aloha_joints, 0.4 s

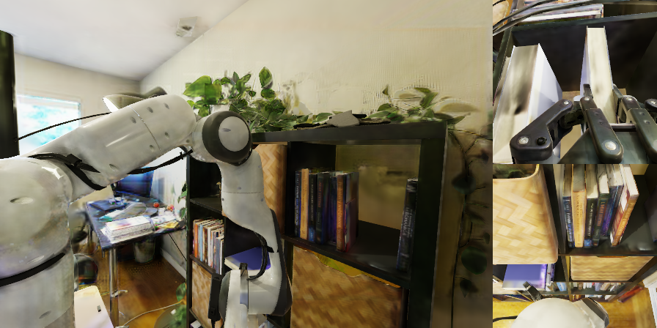R joints -11 57 -5 -124 122 90 -84, 551 71 181, 71 70 -8, 13 -1 99, 25. Camera 16 -450 653, 72 69 -7, 69 -73 2
[-0.192, 0.998, -0.092, -2.158, 2.125, 1.573, -1.470, 0.29]

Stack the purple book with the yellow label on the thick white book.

[-0.220, 1.314, -0.068, -1.887, 2.148, 1.476, -1.610, 0.00]
